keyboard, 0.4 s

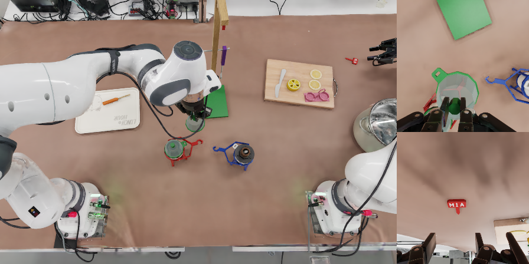R 843 965 779, -72 62 31, -40 0 -92, 56. L -24 806 365, 2 100 -3, 94 -3 -34, 16. Camera 1045, -1 93 36, 100 1 0

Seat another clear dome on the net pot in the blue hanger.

R> x1 L> d40 f1 s26 q5 x16
